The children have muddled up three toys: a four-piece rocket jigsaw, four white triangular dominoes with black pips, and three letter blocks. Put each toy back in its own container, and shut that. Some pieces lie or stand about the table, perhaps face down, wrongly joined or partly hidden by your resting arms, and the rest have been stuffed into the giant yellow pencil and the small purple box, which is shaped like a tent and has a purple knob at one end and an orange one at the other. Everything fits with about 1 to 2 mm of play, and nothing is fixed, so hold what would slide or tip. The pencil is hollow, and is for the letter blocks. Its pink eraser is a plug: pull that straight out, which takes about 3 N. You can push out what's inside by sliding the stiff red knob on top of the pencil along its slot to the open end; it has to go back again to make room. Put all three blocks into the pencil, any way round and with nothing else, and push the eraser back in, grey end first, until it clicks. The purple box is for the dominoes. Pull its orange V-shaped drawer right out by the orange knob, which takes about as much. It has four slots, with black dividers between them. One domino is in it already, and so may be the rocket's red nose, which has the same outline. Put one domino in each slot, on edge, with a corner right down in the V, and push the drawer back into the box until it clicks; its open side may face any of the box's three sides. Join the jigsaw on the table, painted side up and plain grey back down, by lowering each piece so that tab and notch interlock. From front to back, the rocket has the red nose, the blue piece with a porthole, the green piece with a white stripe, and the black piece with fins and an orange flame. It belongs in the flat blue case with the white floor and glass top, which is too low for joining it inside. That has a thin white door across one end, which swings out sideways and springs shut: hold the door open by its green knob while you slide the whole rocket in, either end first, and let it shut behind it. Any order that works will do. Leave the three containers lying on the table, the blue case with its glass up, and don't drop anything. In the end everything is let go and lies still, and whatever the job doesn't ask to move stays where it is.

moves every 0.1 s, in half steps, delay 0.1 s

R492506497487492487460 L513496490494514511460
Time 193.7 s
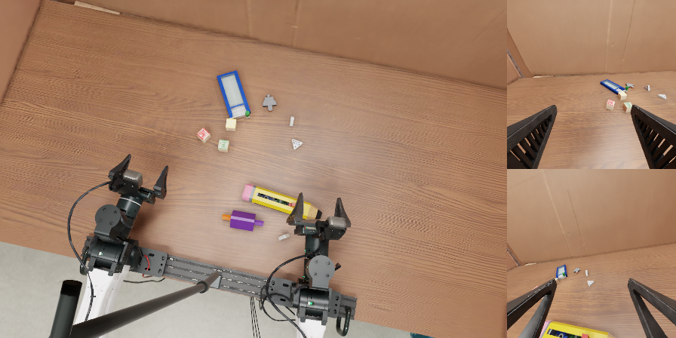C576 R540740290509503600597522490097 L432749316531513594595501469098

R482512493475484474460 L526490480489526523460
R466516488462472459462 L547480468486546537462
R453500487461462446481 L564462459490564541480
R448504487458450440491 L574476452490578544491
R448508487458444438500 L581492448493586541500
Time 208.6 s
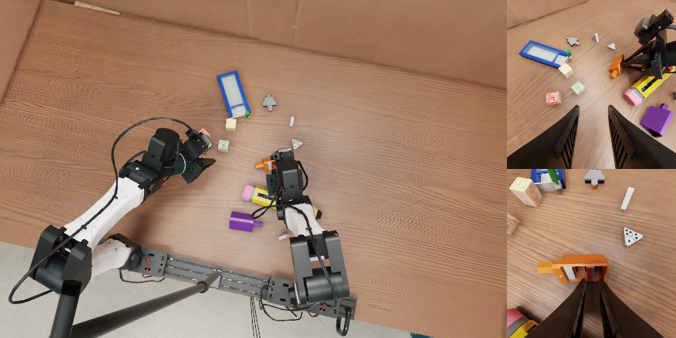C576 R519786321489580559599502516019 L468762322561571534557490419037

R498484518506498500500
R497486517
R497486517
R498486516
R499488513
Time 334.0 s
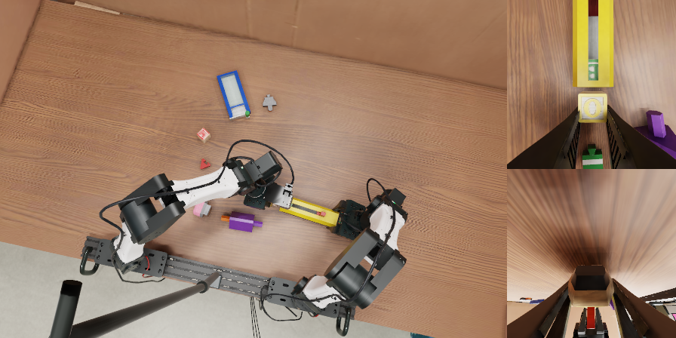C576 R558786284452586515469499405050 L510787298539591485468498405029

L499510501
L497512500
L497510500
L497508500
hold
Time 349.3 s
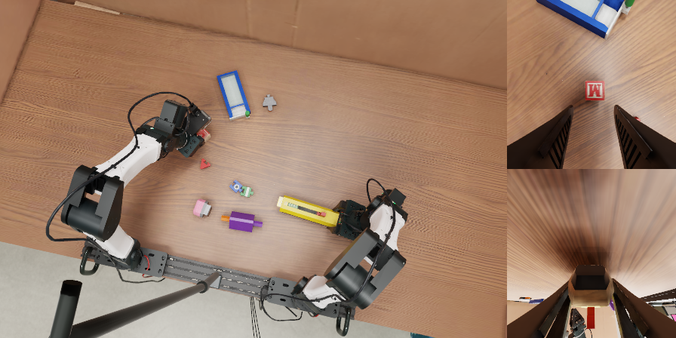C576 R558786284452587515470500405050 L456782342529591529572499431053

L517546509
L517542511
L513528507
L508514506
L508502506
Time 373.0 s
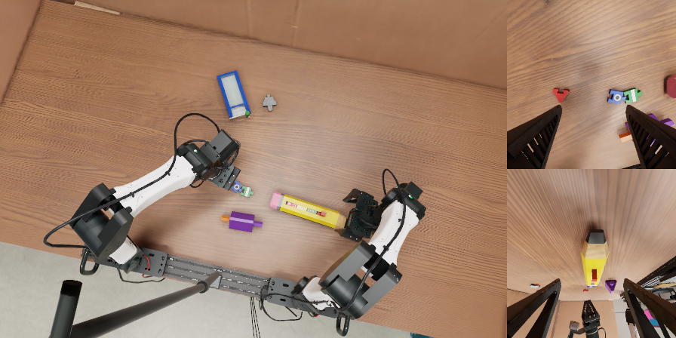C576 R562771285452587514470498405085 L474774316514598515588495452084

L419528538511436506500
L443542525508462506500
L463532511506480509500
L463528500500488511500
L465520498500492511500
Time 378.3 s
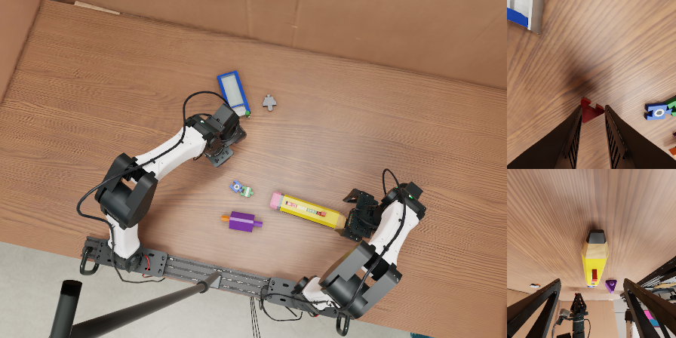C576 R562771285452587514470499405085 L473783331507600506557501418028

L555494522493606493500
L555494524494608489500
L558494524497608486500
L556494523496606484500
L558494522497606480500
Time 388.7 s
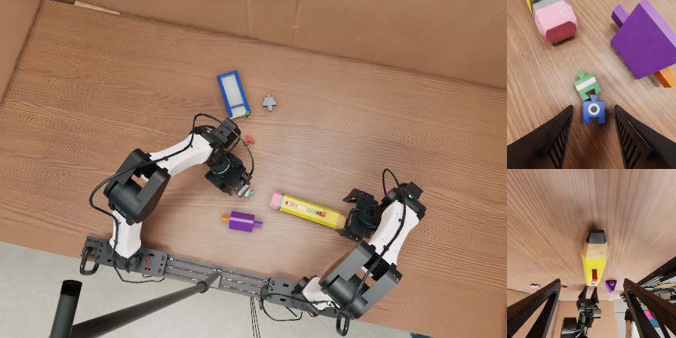C576 R562771285452587514470499405085 L484790309535587465431498427053

hold
hold
hold
hold
L499500501501502499469
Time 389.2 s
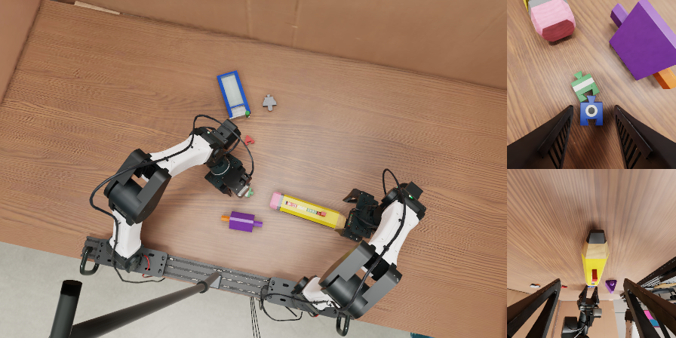C576 R562771285452587514470499405085 L483790308534587464432497427053

L499500501501502499469
L507494496501500499485
L517488492503500497494
L523480489506500494494
L524470490509500494494
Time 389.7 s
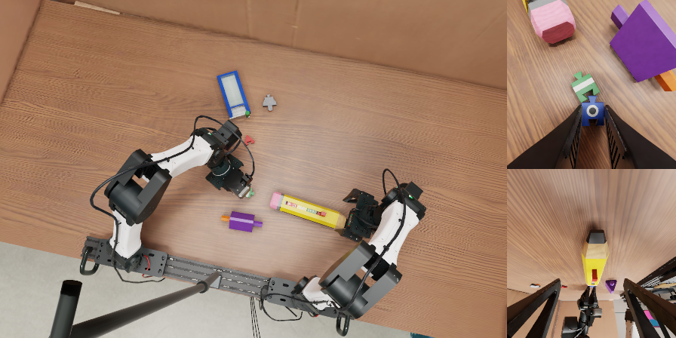C576 R562771285452587514470499405085 L485790308535587465431498427028

L523462492509500494504
L525456497511498492500
L518462504510498493500
L510470507507498496500
L504478507506498497500
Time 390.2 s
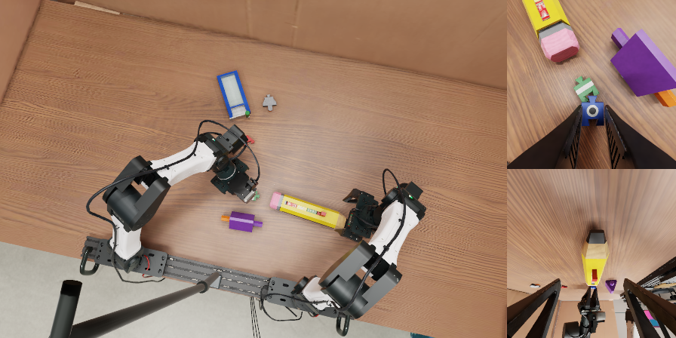C576 R562771285452587514470499405085 L489787305537587467431502428028

L503480509506498497500
L503480509506498497500
L503480509506500497500
L501482507
L503488506
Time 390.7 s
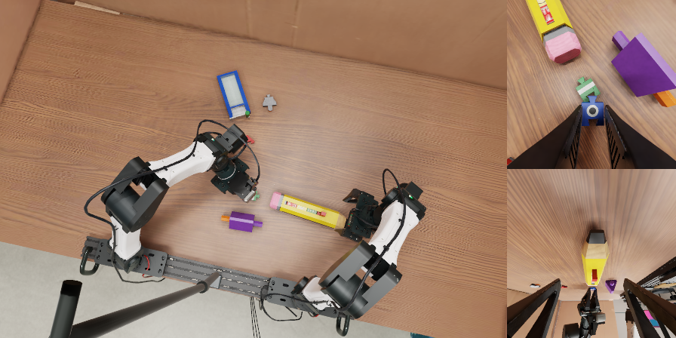C576 R562771285452587514470499405085 L489786305538587468431503428028

L501494504
L501498504
L500498503
L503498503
L503496503
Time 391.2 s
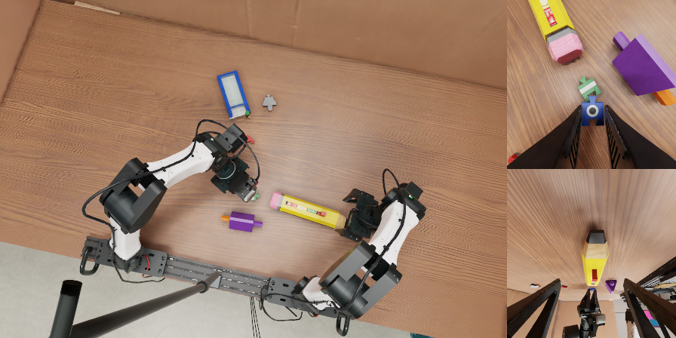C576 R562771285452587514470499405085 L489785306538587469431504428028

L503496503
L503496503
L503496503
L503498503
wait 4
L499484504500488506500
L500470508497478511500
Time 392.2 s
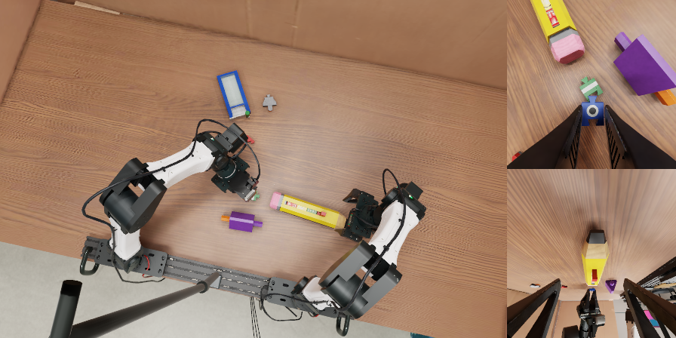C576 R562771285452587514470499405085 L489785306538587469431504427028

L504472524497454523500
L510484535497434531500
L505498540496418538500
L501506541494410540500
L498510544497404537500
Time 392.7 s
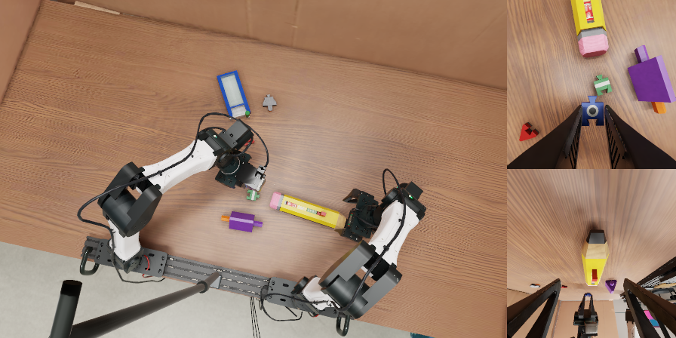C576 R562771285452587514470499405085 L491778310533592480457496410028

L497516545498402535500
L494520545500398534500
L495524547501398533500
L494528548503396525500
L495532549507396521500
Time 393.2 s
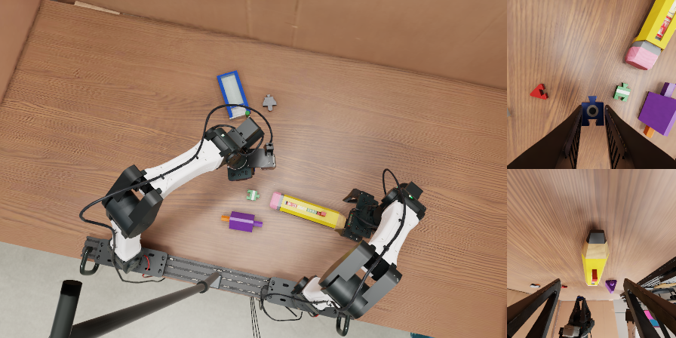C576 R562771285452587514470499405085 L494775317524597498514494401028

L494530548510394518500
L495528549513394516500
L495526549514394509500
L494526551518396504500
L494526551520396500500
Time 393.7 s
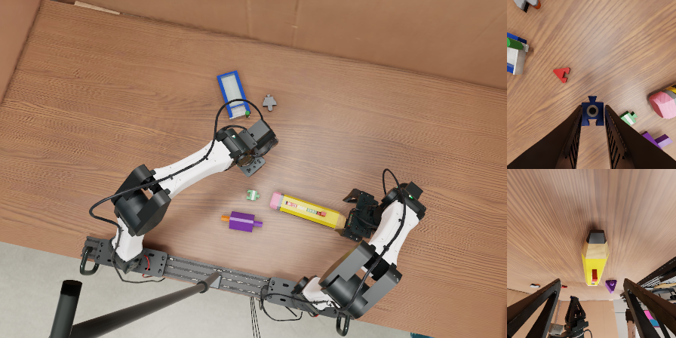C576 R562771285452587514470499405085 L497775324514598516569502427028

L497524554523396497500
L497524554527398493500
L495522552528398489500
L494522551533400485500
L494520554534402480500
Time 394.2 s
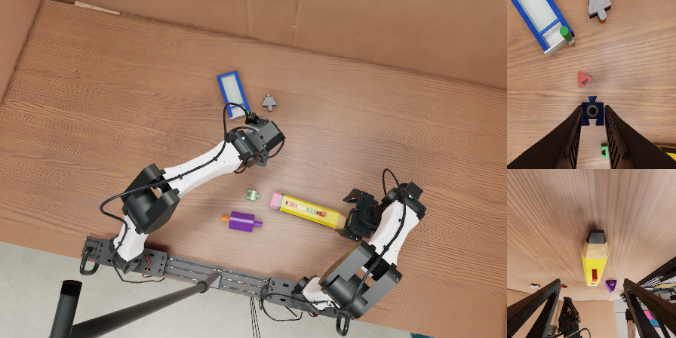C576 R562771285452587514470499405085 L500775332505594534598503479028

L490528547531412486500
L487536538527420490500
L486552523517444500500
L484564507508466509500
L484554504506482511500
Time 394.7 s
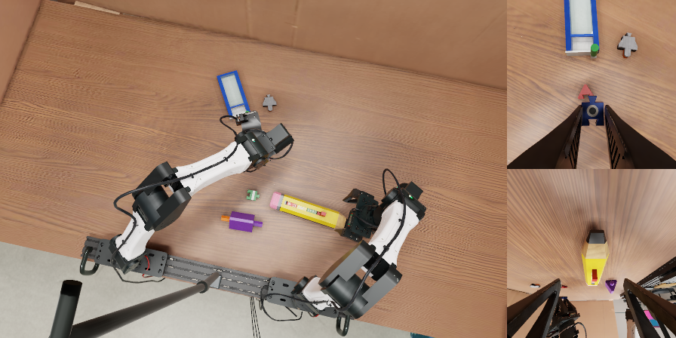C576 R562771285452587514470499405085 L501778339495588548597492525028

L486540503503490511500
L487528504504494510500
L489526506504494510500
L489528506504496510500
L489528506504496510500
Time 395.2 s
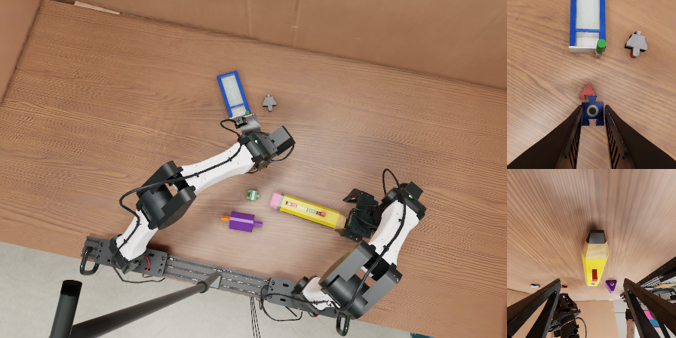C576 R562771285452587514470499405085 L501780339492588548595493529028

L489526503501498510500
L493516501501498507500
L497506500
hold
hold
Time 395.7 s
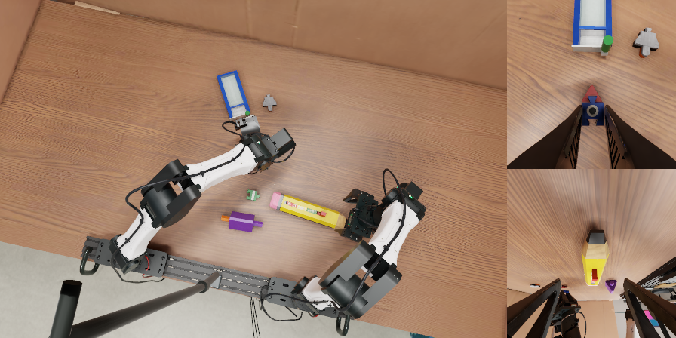C576 R562771285452587514470499405085 L500784340487586549595497531028

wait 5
L501508499
L503516497497502500500
L501520493
L501522490497504503500
L501518490
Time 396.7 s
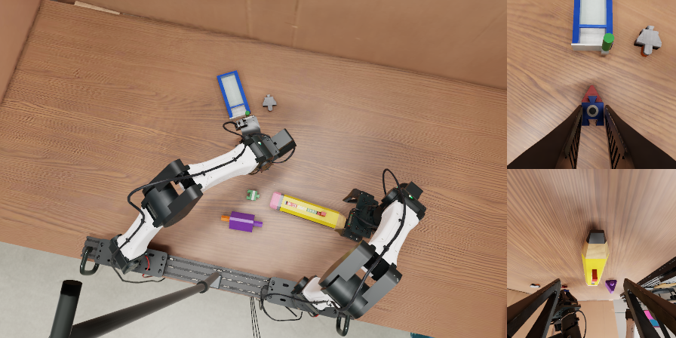C576 R562771285452587514470499405085 L500785340487586549595497531028

L500514492
L497512494
L496510496
L496510496
L496510496
L494510494
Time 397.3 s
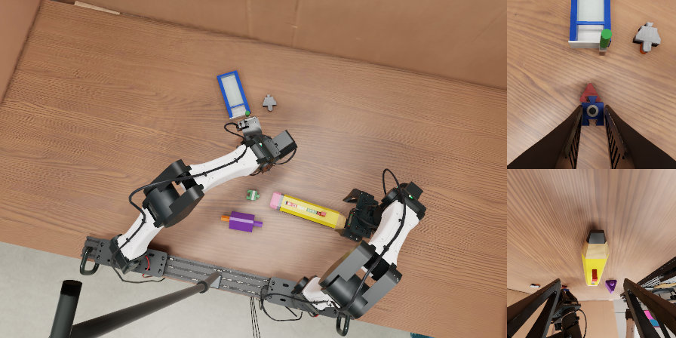C576 R562771285452587514470499405085 L501786339487586549595497530028

L494510494
L496508496
L499504499
hold
hold
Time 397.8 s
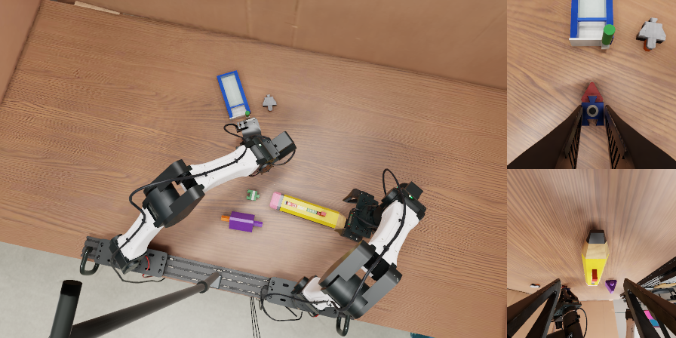C576 R562771285452587514470499405085 L500787339487587548596498529028

hold
L500500497
L501500496
L499506496499498501500
L499512496497498503500
L497518494
L497518494496498504500
L499510496
L500504497
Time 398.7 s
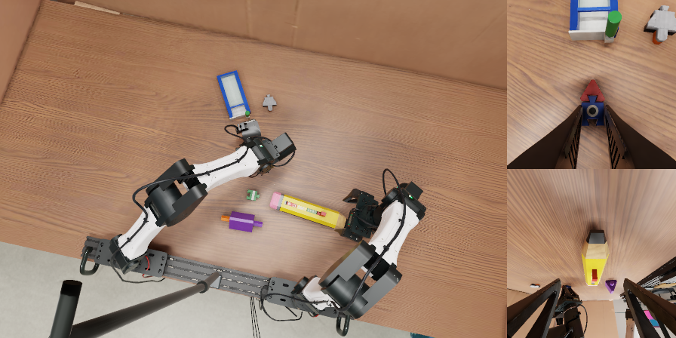C576 R562771285452587514470499405085 L499790338485587547596501529028

hold
L503498500
hold
L503498500
L503498500
L504498501
L504498501
L504498501
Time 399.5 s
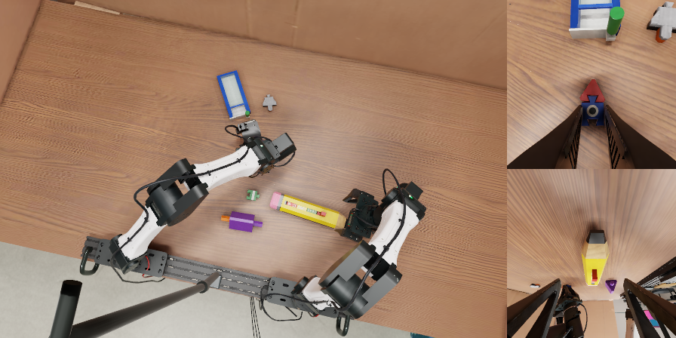C576 R562771285452587514470499405085 L499790338484587546596502530028

L503498500
hold
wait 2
L503498500501502499530
L503498500501502499530
L500498500500500500516
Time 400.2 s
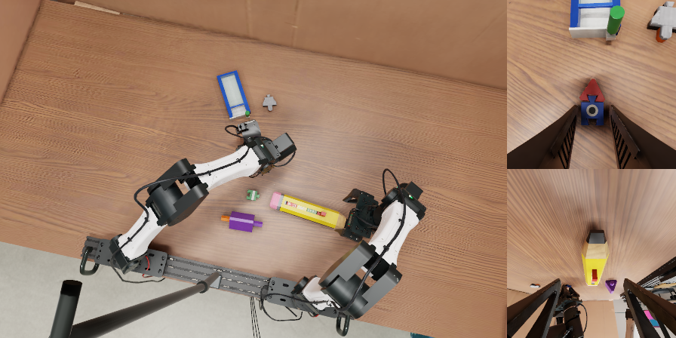C576 R562771285452587514470499405085 L499790338484587546595502530049

hold
L504486504
L511472506
L514452503
L514442497
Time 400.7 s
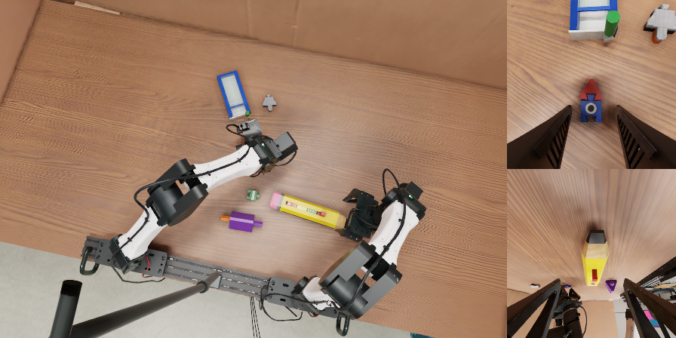C576 R562771285452587514470499405085 L500788338484588545596502529057

L506446483494522500500
L504444476486542500500
L496448465476564501500
L495454458472578503500
L492466452470588501500
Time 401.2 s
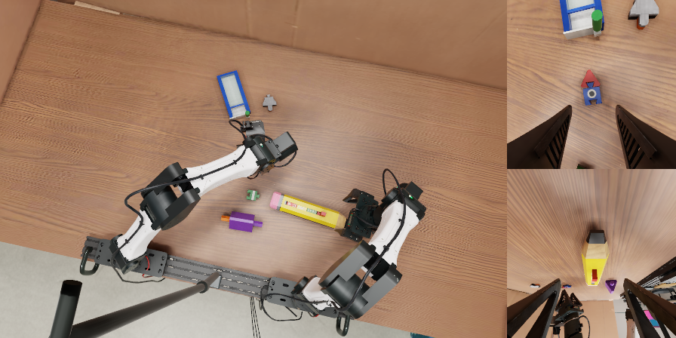C576 R562771285452587514470499405085 L500782332490591539599507510057

L486476452472594500500
L485478453475596497500
L486474452480598494500
L490474450484602490500
L492474449487602487500
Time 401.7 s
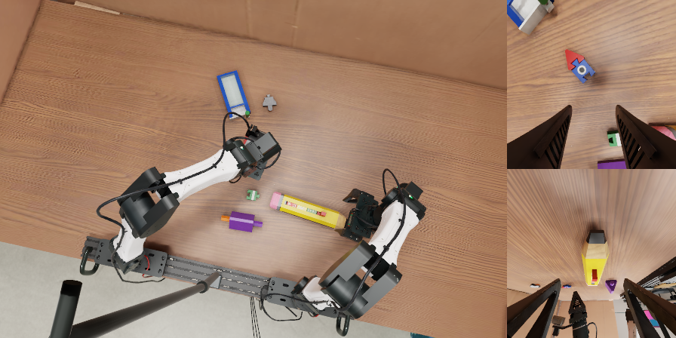C576 R562771285452587514470499405085 L496780321507597522589504455057

L490474450492602483500
L490474450496602479500
L490474448500602475500
L492474446504602470500
L492474446509600466500
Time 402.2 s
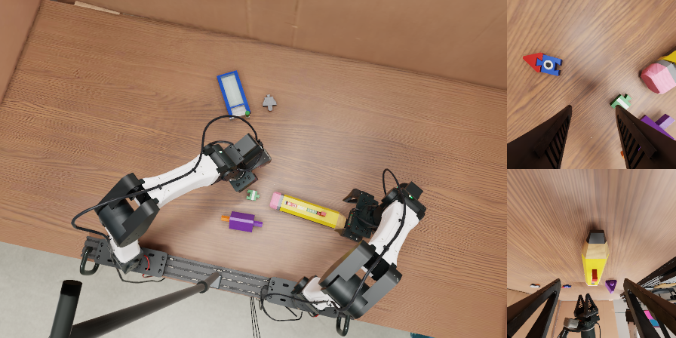C576 R562771285452587514470499405085 L492779312525597507548494413057

L492474446513600465500
L495478449514594463500
L500484449516590465500
L510504459511564472500
L520520469507542479500
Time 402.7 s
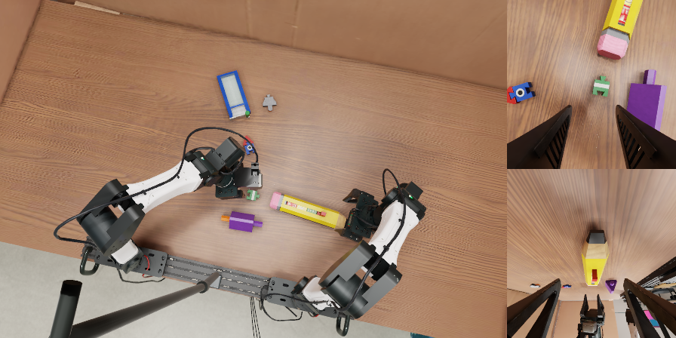C576 R562771285452587514470499405085 L489780304542591493494495400057

L514514480501522487500
L503512483497512494500
L497508483496508496500
L500504486496506496500
L500502486497506497500
